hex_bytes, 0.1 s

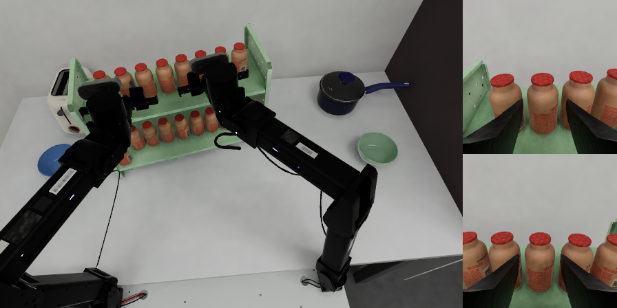R -75 479 577, -32 13 94, 95 0 32, 44. L -276 483 512, -19 13 97, 98 1 19, 44. Camera 843, -2 84 54, 100 2 0

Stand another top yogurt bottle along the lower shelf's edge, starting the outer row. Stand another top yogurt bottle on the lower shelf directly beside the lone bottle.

7E68008037FF7E87EC836802805802800800800825
